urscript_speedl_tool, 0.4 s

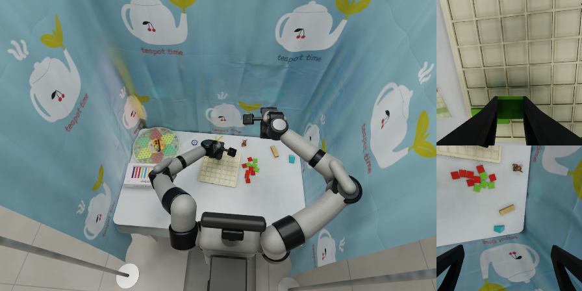R 229 896 644, 2 95 31, 5 -31 95, 89. L 31 1255 692, 18 98 5, -27 9 -96, 24. Camera 1314, 2 85 52, 100 -2 0

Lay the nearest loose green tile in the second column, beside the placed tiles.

speedl(in_tool([0.000, 0.000, 0.000, 0.00, 0.00, 0.00]), a=5) # right
rq_move(2) # right
speedl(in_tool([-0.054, -0.003, 0.016, 0.04, 0.01, -0.17]), a=5) # left
rq_move(203) # left
